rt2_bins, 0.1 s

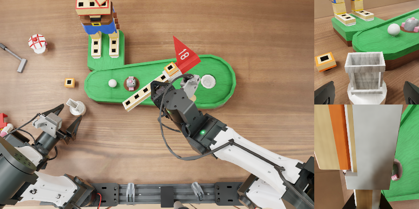R 308 31 168, 75 47 -47, -28 -42 -86, 16. L 259 313 55, 84 -51 -19, -52 -85 -3, 72. Camera 32 22 907, 28 1 -96, -1 -100 -1

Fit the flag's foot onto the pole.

0 128 128 128 128 128 128 246 130 126 127 127 129 128 70
